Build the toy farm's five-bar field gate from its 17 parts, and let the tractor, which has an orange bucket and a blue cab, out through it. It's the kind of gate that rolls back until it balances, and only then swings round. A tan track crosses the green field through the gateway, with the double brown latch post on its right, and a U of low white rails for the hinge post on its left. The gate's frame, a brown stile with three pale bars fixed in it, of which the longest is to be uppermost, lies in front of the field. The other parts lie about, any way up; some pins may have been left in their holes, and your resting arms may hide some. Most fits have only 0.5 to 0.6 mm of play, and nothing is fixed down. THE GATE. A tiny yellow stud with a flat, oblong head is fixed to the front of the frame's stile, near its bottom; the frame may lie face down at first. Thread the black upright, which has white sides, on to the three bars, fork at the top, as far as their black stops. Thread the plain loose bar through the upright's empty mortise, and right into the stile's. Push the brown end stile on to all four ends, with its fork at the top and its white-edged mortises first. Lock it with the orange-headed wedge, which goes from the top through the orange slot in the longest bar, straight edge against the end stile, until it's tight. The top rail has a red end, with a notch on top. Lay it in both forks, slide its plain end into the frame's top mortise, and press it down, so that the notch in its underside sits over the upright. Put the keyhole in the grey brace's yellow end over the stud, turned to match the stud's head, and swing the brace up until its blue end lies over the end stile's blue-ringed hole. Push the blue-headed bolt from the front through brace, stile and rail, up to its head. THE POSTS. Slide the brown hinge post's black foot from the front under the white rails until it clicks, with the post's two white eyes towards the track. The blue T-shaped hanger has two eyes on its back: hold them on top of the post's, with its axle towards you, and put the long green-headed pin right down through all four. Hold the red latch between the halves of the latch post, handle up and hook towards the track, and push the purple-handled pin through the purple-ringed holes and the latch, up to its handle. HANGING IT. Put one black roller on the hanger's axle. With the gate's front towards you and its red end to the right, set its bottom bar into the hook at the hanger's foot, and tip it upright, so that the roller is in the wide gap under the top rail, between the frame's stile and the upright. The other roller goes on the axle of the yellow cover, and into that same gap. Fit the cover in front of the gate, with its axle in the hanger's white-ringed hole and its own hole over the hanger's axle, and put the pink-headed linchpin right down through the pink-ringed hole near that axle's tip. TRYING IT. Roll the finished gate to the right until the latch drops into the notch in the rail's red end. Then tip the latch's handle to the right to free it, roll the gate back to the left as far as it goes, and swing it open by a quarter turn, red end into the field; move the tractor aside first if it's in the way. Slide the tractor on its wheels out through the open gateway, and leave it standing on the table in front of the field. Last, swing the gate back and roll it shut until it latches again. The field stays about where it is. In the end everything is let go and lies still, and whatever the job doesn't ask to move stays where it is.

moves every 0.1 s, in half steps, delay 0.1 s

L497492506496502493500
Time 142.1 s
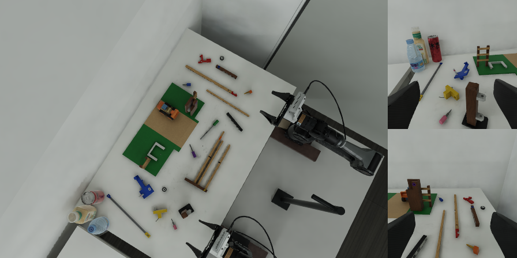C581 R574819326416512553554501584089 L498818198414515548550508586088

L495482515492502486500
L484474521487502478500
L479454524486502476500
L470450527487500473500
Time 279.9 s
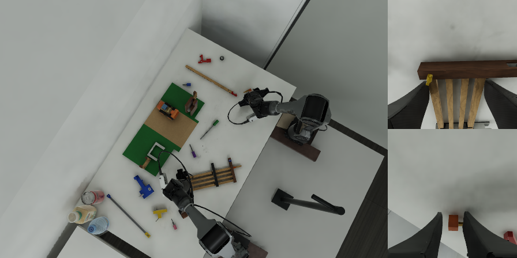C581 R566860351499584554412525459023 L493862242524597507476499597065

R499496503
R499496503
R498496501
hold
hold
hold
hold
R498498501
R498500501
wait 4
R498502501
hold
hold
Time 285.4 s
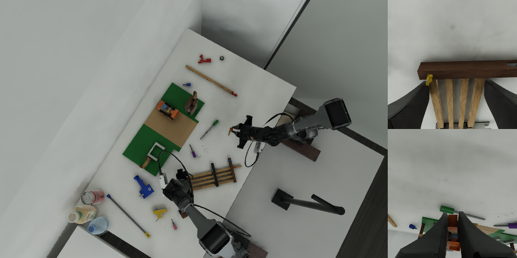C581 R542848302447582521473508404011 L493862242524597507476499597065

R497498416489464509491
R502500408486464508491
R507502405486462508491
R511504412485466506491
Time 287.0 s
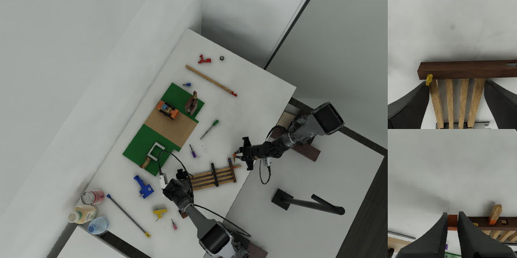C581 R546858275452587496514503401011 L493862242524597507476499597065

R491504477489498502491
R493506476491498501491
R492508479491498501491
R494504478491498501491
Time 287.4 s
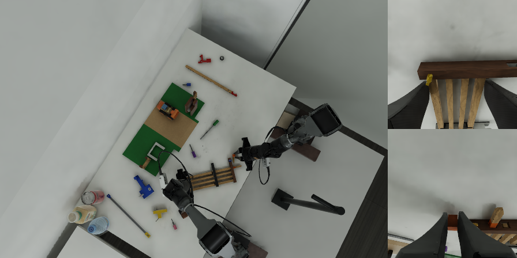C581 R546860275451587496514503401011 L493862242524597507476499597065

R494500478489498502491
R495498480489498502491
R496498481491498501491
R499498482491498501491
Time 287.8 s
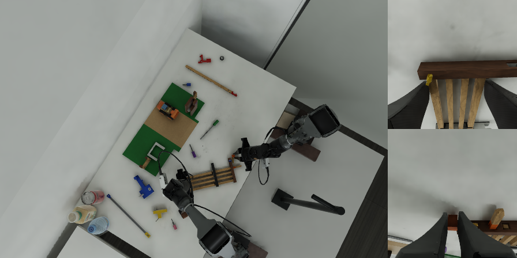C581 R545860274451587496514503401011 L493862242524597507476499597065

R499498482493498500491
R498498485493498500491
R498498489
R498498492
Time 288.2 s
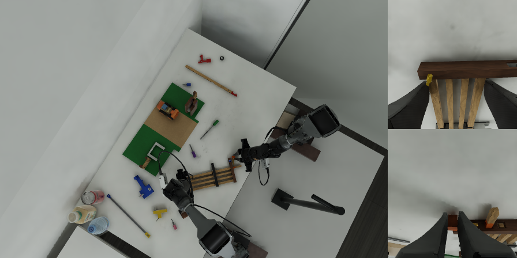C581 R545860273451587493514500401011 L493862242524597507476499597065

R498498497
hold
hold
hold
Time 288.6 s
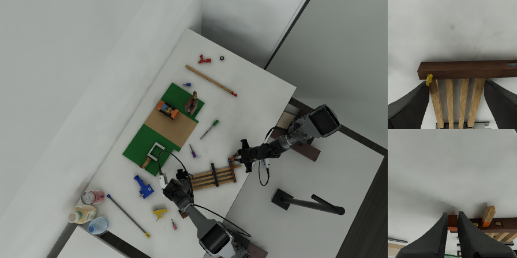C581 R545860272451587492515499401011 L493862242524597507476499597065

R496500500
R491500501
R488502503
R486504504
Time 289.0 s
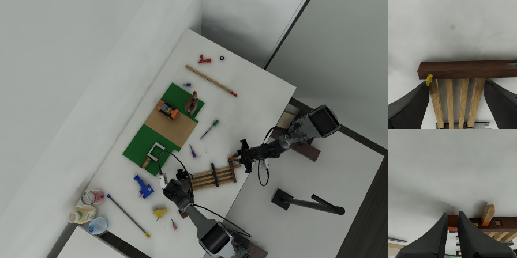C581 R544860272451587492515499401011 L493862242524597507476499597065

R489502504
R488498503
R489498502
R490498503
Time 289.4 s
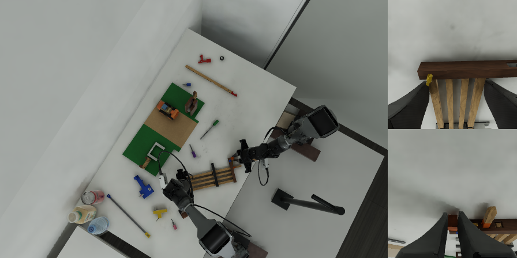C581 R544861272452587491517500401011 L493862242524597507476499597065

R490498503
R490500503
R490500503
R490498503
R490498503
R490498503
R490500503
R490500503
R490498503
R489498504498506501491
R490498506501508502491
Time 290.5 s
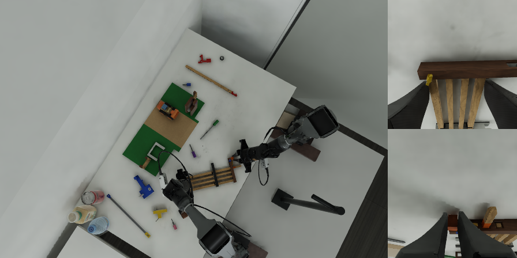C581 R544861272452587491517500401011 L493862242524597507476499597065

R489498504499510503491
R487498501499512503491
R486498496499510503491 L503502501
R487498494499510503491 L505502501
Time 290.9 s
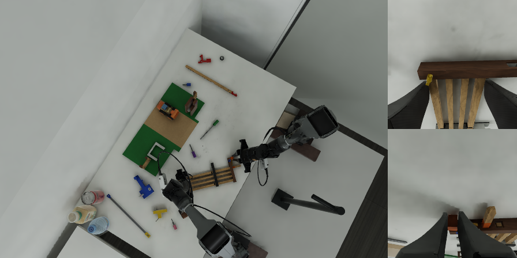C581 R544861272451587492514499401011 L492862241524597507475499597065

R489498490497508502491 L505502501
R492498486497508502491 L506502503
R493498483498506501491 L506502503
R493498481 L508502505
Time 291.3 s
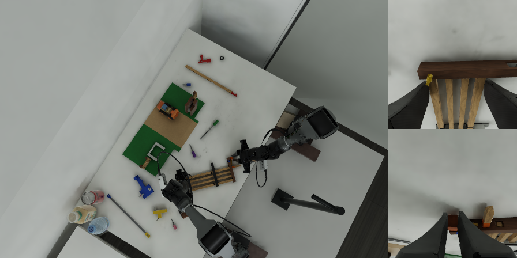C581 R543861272450587495510500401011 L492862241524597507474499597065

R494498478 L509502504
R495498475 L509502504
R495498475 L509502504
R495498475494500501491 L509502504
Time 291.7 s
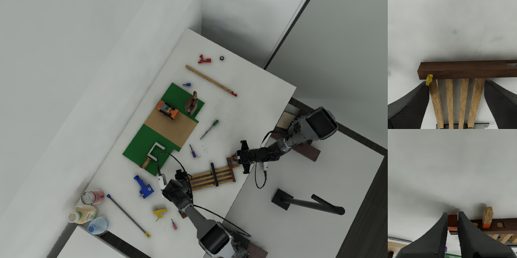C581 R543861272450587497508502400011 L492862241524597507474499597065

R493498476494498501491 L509502504
R493498476494498501491 L509502504
R493498476494496501491 L509502504
R493498476494496501491 L509502504
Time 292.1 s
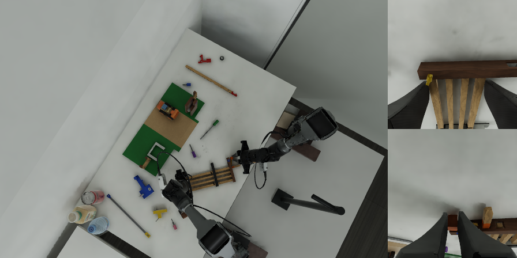C581 R543861272450587498507502400011 L492862241524597507474499597065

R493498476494496501491 L509502504
R493498476494496501491 L509502504
R493498476494496501491 L509502504
R493498476494496501491 L509502504
R493498476494496501491 L509502504
R493498476494496501491 L509502504
R493498476494496501491 L509502504
R495498480494496501491 L509502504
R495498484494496501491 L509502504
R496500486494496501491 L509502504
R498500489494496501491 L509502504
R499500491494496501491 L509502504
R500500493494496501491 L509502504
R500500493494496501491 L509502504
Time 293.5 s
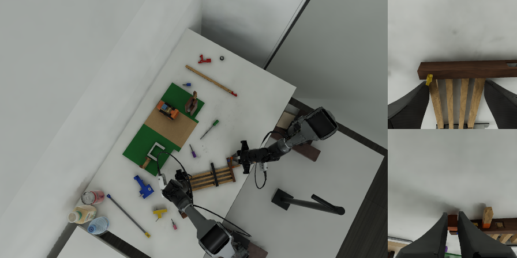C581 R543861272450586498507502400011 L492862241524597507474499597065

R500500493496496500491 L509502504
R500500493 L509502504
R500500493 L509502504
R500502493 L509502504
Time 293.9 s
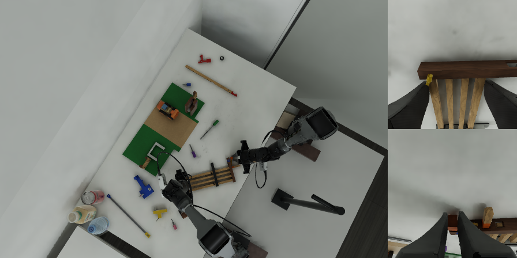C581 R543861272449586497509501400011 L492862241524597507474499597065

R500500493 L509502504
R502500492 L509502504
R500500493 L509502504
R500500493 L509502504
R500502493 L509502504
R500500493 L509502504
R500500493 L509502504
R500500493 L509502504
R498500497 L509502504
R494500501 L509502504
R493500504495498499491 L509502504
R491498508 L509502504
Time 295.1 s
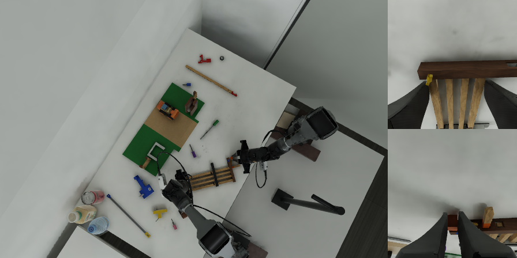C581 R543861272450586495510501401011 L492862241524597507474499597065

R488498512 L509502504
R488498512 L509502504
R490498511498506501491 L512502505
R492498510498506501491 L512502505
